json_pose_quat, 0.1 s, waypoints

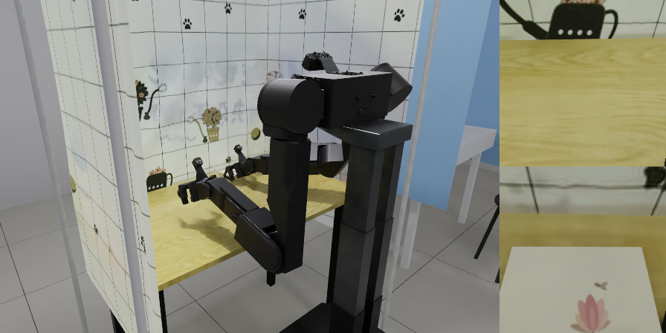R 625 -98 26, 86 5 -50, 6 -100 1, 97. L 447 221 94, 93 -3 -36, -2 -100 2, 99. Camera -562 792 598, 72 -60 -34, -64 -77 0
{"right": {"position": [0.625, -0.098, 0.026], "rotation": [0.011, -0.865, -0.029, -0.500], "gripper": 0.097}, "left": {"position": [0.447, 0.221, 0.094], "rotation": [0.013, 0.824, -0.005, 0.566], "gripper": 0.099}}

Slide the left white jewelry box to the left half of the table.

{"right": {"position": [0.624, -0.098, 0.025], "rotation": [0.010, -0.866, -0.025, -0.499], "gripper": 0.094}, "left": {"position": [0.445, 0.219, 0.093], "rotation": [0.013, 0.825, -0.005, 0.565]}}
